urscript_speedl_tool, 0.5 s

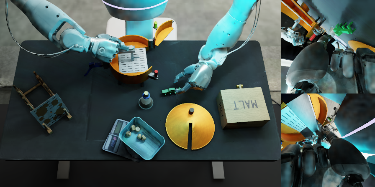R -73 1012 697, 49 70 52, -68 -6 73, 13, tips -43 -85 196, -41 -106 196, -24 -78 97, -3 -79 92, 16 -86 82. L 152 1158 580, -81 58 -11, 15 3 -99, 26, tips -45 80 194, -43 115 194, -24 80 99, -4 81 93, 15 86 83. Camera 1223, 0 91 43, 100 0 0

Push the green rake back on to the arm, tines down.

speedl(in_tool([0.000, 0.000, 0.000, 0.00, 0.00, 0.00]), a=5) # right
rq_move(237) # right
set_thumb([0.000, 0.000, 0.000]) # right
set_index([0.000, 0.000, 0.000]) # right
set_middle([0.000, 0.000, 0.000]) # right
set_ring([0.000, 0.000, 0.000]) # right
set_little([0.000, 0.000, 0.000]) # right
speedl(in_tool([0.035, 0.003, 0.058, 0.03, -0.02, 0.00]), a=5) # left
rq_move(187) # left
set_thumb([0.000, 0.000, 0.000]) # left
set_index([0.000, 0.000, 0.000]) # left
set_middle([0.000, 0.000, 0.000]) # left
set_ring([0.000, 0.000, 0.000]) # left
set_little([0.000, 0.000, 0.000]) # left
